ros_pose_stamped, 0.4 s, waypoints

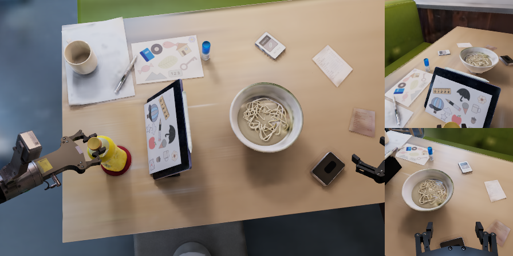R 257 -428 274, 76 32 -57, 39 -92 1, 71. L 359 183 220, 43 -77 -47, -87 -49 0, 34. Camera 163 -24 965, 27 -3 -96, -12 -99 0
right_pose: {position: {x: 0.2567, y: -0.4277, z: 0.2737}, orientation: {x: -0.868, y: -0.179, z: -0.454, w: 0.088}}
right_gripper: {position: 0.0706}
left_pose: {position: {x: 0.3589, y: 0.1826, z: 0.2197}, orientation: {x: 0.740, y: -0.431, z: 0.446, w: 0.261}}
left_gripper: {position: 0.0336}

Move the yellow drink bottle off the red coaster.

left_pose: {position: {x: 0.3584, y: 0.1821, z: 0.2196}, orientation: {x: 0.740, y: -0.433, z: 0.445, w: 0.260}}
left_gripper: {position: 0.0103}
